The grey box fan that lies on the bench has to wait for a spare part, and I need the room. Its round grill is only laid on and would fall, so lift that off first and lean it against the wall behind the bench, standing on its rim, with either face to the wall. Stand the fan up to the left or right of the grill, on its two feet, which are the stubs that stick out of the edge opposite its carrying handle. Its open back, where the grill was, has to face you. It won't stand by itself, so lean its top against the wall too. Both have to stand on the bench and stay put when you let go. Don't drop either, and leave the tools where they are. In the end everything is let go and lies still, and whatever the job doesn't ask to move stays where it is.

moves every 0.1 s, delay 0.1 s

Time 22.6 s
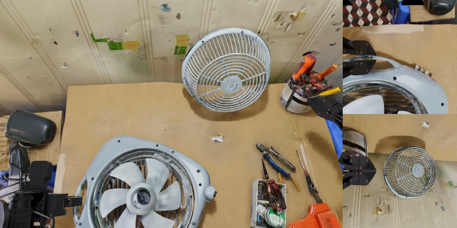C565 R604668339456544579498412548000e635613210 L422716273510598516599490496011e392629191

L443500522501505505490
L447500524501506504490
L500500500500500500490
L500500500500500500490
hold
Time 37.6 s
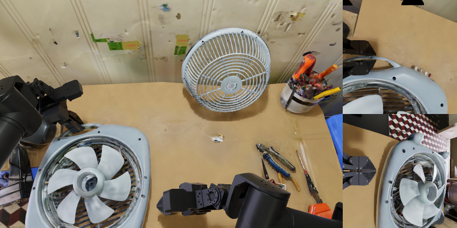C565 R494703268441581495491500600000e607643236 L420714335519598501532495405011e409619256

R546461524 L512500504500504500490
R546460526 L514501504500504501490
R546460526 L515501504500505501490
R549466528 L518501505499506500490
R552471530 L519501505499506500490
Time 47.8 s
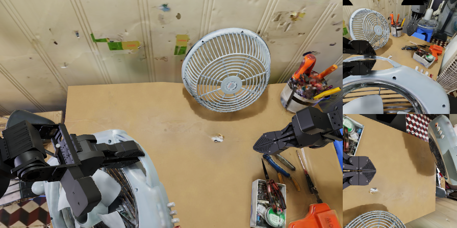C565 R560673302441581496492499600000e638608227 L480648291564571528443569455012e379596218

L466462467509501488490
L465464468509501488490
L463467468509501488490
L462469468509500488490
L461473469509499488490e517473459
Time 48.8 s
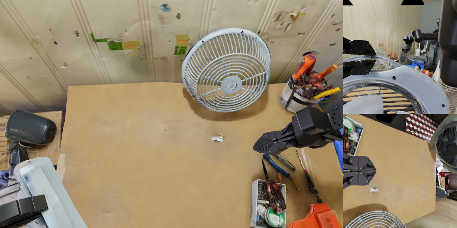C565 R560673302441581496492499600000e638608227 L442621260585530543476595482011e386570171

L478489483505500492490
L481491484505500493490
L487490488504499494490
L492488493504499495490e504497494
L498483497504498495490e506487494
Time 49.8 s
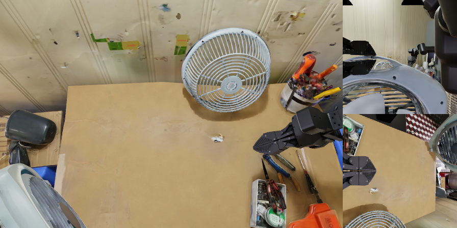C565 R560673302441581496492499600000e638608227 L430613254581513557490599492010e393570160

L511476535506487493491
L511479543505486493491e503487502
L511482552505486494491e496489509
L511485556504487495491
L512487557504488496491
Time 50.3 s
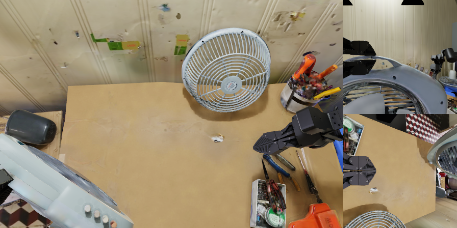C565 R560673302441581496492499600000e638608227 L432610274563506577496600496010e394566159

L513485557504488496491
L515485557504488496491
L517487556504489496491
L519486554504490496491
L521485552504490496491e476519545
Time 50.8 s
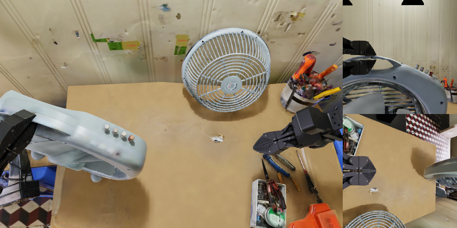C565 R560673302441581496492499600000e638608227 L434612304542505591499600495010e385572171

L523484548504491497491e479521550
L525484545504492498491
L525485541504493497491
L525482539506494497491
L524479535506495498491
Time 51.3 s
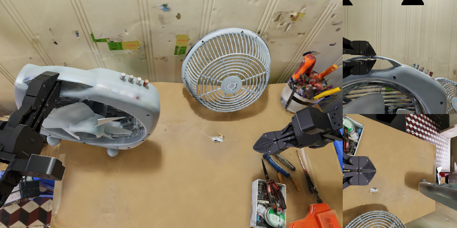C565 R560673302441581496492499600000e638608227 L439615327522507597504600492010e377585196

L521477533506495498491
L517474530507495499491
L515473529507496499490
L515474525507497499490
L513474522507497499490
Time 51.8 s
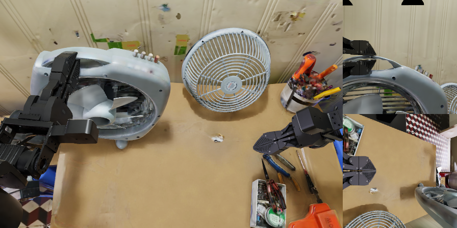C565 R560673302441581496492499600000e638608227 L446617342511508599506599491012e379597219

L512473518507498499490
L511473515507499499490
L508473509507500500490
L506473505507500500490
L505473503507501500490e501503502
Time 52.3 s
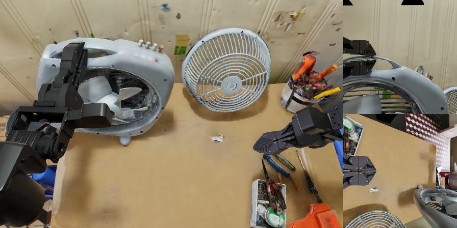C565 R560673302441581496492499600000e638608227 L448618348506509599507599491012e382601229

L506472502508502500490
L505473502507501499490
L504473503507501499490
L505475502506501499490
L503481501505501500490
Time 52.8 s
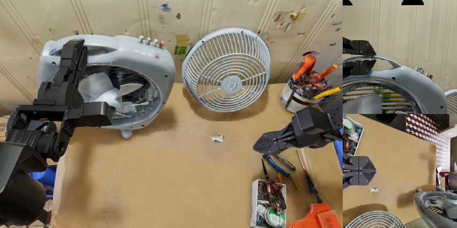C565 R560673302441581496492499600000e638608227 L449615348507506600508600494011e382602229

L501491500
L501497500
hold
hold
hold
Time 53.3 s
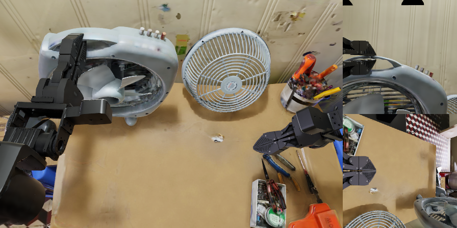C565 R560673302441581496492499600000e638608227 L449611348507502600508600497010e382602229

hold
L498504499500501500490
L496509498499502499490
L494514500499502499490
L492516502498502499490
L493515503
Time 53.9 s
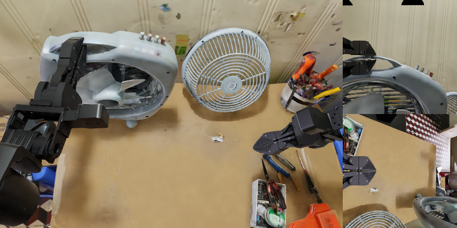C565 R560673302441581496492499600000e638608227 L449614348511503599508600496010e381601226

L494513503499500498490
L495510504
L496509504498500499490
L493509505497500498490
L490510506497500497490
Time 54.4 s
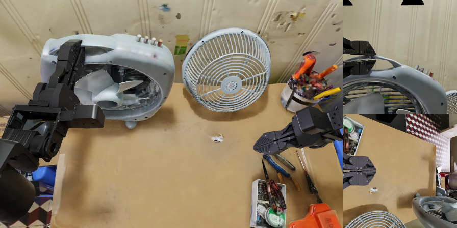C565 R560673302441581496492499600000e638608227 L446617349511503599510599496010e381601224

L485511508496500496490
L482512510495500495490
L476514514494500494490
L473516516494500493490
L470518517493499492490
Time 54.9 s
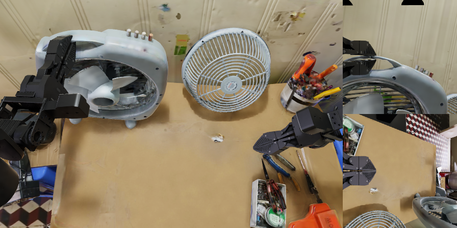C565 R560673302441581496492499600000e638608227 L439620355513506599517598491010e380600223

L469519518493499492490
L469519518493499492490
L469520518493499492490
L471520516493499492490
L473519515493499492490
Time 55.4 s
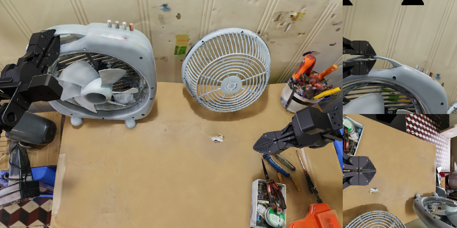C565 R560673302441581496492499600000e638608227 L425625364514513598529594483010e380600223

L476518514493499493490
L479517513494499493490
L485513515494499495490
L490511516493499496490
L495508515493499497490
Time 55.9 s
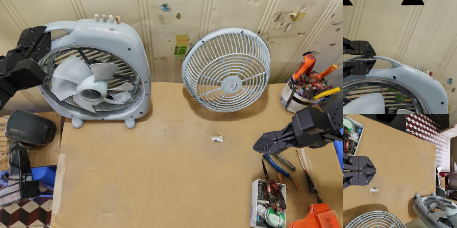C565 R560673302441581496492499600000e638608227 L417631372515520597536590476010e382602228

L496507514494499498490e507507513
L496506511495499498490e506507511
L495506509495499497490
L495506505496499498490
L497504501498499498490
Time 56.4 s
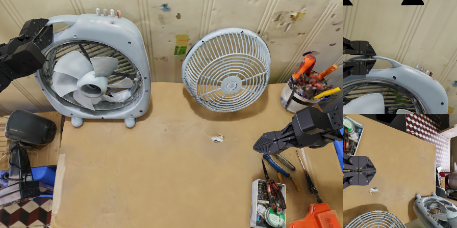C565 R560673302441581496492499600000e638608227 L417631378515526595537588470010e385604233

L497504499
L497504499
L497505499
L497505499
L498504499
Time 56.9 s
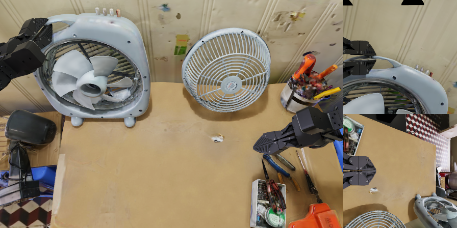C565 R560673302441581496492499600000e638608227 L416631378515526595537588470010e385604234

L499504499
L499504499
L500503499
L500503499
L500503499
L500503499
L500503499
L500503499
L500503500
L500502500
L500502500
L500502500
L500502500
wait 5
L500501500500500500514
L500501500500500500510
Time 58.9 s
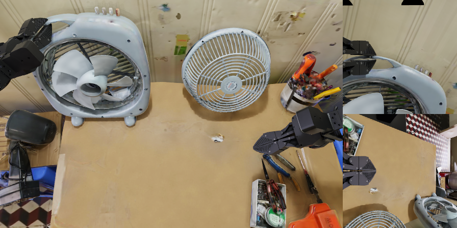C565 R560673302441581496492499600000e638608227 L416631378515527595538587470011e385603234

L499499495500500500509
L501500490
L501498480
L500495473
L499492466
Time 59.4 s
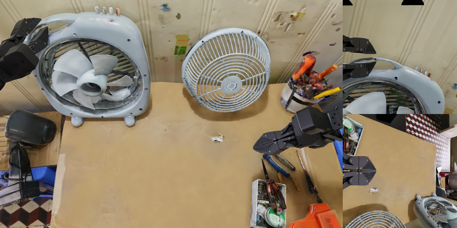C565 R560673302441581496492499600000e638608227 L414629373514526596539588471020e382601229

L500491463
L501490464
L502491467
L502492472
L502494476
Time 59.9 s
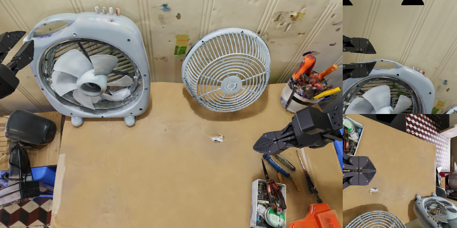C565 R560673302441581496492499600000e638608227 L411623357513526596539588471020e377593214

L504498486
L505502494
L505504498
L504504498
L504504499
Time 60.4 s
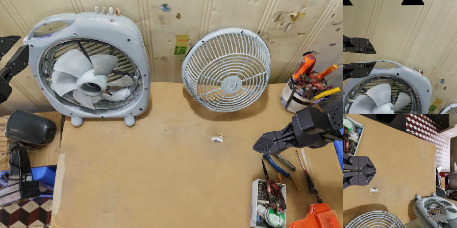C565 R560673302441581496492499600000e638608227 L411621352514526596538588471020e376590209

L504504499
L503503499
L502502499
hold
hold
hold
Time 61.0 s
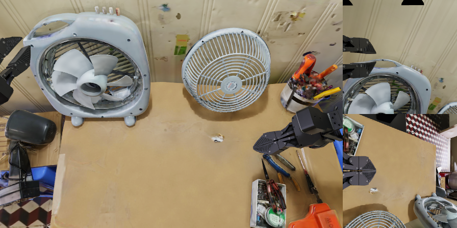C565 R560673302441581496492499600000e638608227 L411621352514526595538587470020e376590209

hold
hold
hold
hold
hold
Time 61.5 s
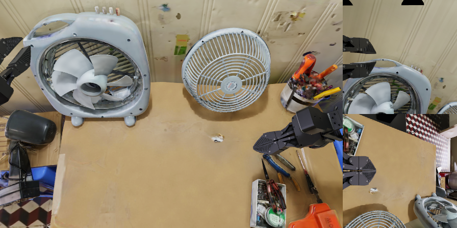C565 R560673302441581496492499600000e638608227 L411622352514526595538587470020e376590209

hold
hold
hold
hold
hold
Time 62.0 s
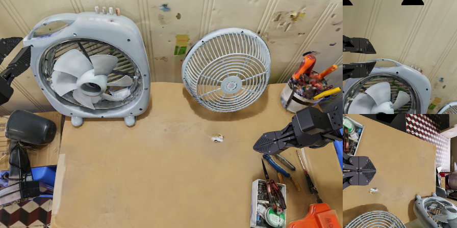C565 R560673302441581496492499600000e638608227 L411622352514526595538587470020e376590209

done
